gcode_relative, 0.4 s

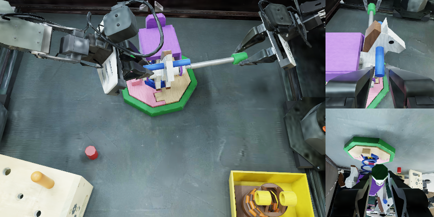R 155 -228 145, -10 73 -67, -97 -23 -11, 26. L 76 2 198, 18 -80 -57, -98 -22 0, 13. Camera -261 -11 699, 44 -4 -90, 1 -100 5

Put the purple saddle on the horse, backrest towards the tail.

T1 G91 G1 X-2.6 Y11.0 Z-0.4 A0.0 B0.0 C0.0 S0.0
T2 G91 G1 X0.2 Y0.1 Z0.2 A0.0 B0.0 C0.0 S0.0
